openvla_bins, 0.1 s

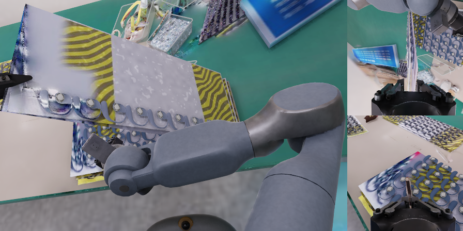R -223 100 741, -44 -4 90, 55 -80 24, 6. L -258 -57 400, 64 -31 71, -57 43 70, 23. Camera 763, -21 -41 -89

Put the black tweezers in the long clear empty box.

133 130 125 131 124 129 0 128 128 128 128 128 128 0
